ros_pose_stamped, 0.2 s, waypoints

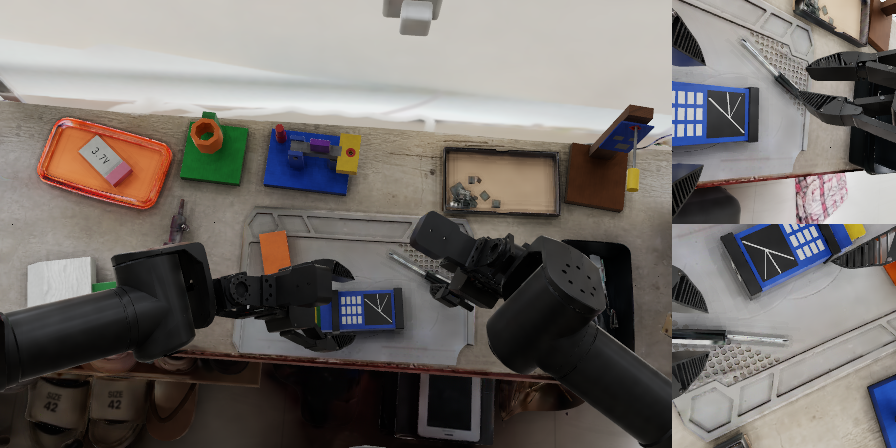R 370 -107 56, 11 28 -95, 92 -40 -2, 31. L 321 32 52, 5 -72 -69, -100 -7 0, 79. Camera 155 48 1155, 26 1 -97, 4 -100 0
right_pose: {position: {x: 0.3698, y: -0.1069, z: 0.0557}, orientation: {x: -0.828, y: -0.540, z: -0.125, w: 0.091}}
right_gripper: {position: 0.0311}
left_pose: {position: {x: 0.3213, y: 0.0316, z: 0.0519}, orientation: {x: 0.672, y: -0.626, z: 0.289, w: 0.270}}
left_gripper: {position: 0.0789}

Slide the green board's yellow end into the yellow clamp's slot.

right_pose: {position: {x: 0.3566, y: -0.0837, z: 0.0569}, orientation: {x: -0.787, y: -0.577, z: -0.163, w: 0.145}}
right_gripper: {position: 0.0493}
left_pose: {position: {x: 0.3164, y: 0.0970, z: 0.0578}, orientation: {x: 0.688, y: -0.636, z: 0.258, w: 0.236}}
left_gripper: {position: 0.0679}
